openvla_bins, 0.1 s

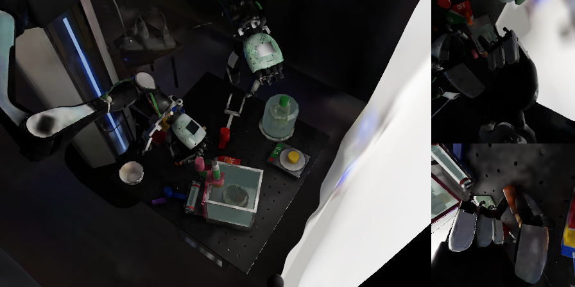R -96 40 1003, 9 36 93, -85 -45 26, 16, tips 42 95 66, 44 51 72, 24 75 5, 38 75 -8, 53 71 -22. L 72 -152 927, -52 70 49, 58 71 -41, 35, tips 21 -103 76, 22 -42 77, 16 -73 12, 32 -74 0, 49 -73 -10. Camera 902, 0 -50 -87

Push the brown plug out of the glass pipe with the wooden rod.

129 127 126 127 128 128 0 128 128 128 128 128 128 128 128 128 128 128 128 128 128 128 128 128 128 128 128 128 110 128 128 128 128 128 128 128 128 128 128 128 128 128 128 128
